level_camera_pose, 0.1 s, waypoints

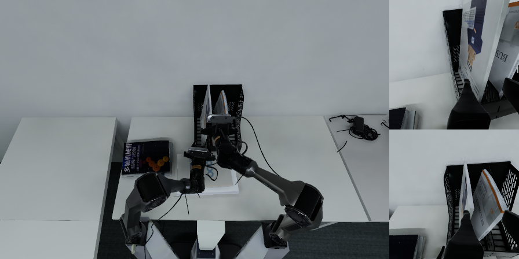R 71 706 504, -8 41 91, 99 10 4, 50. L 7 861 489, 10 12 99, 99 10 -11, 49. Camera 1021, -2 83 55, 100 3 0
R518676376492541591599510504050 L502715372510512599599510489049

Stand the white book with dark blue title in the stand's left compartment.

R522675372482541589598509515050 L498712367520511597597509479050
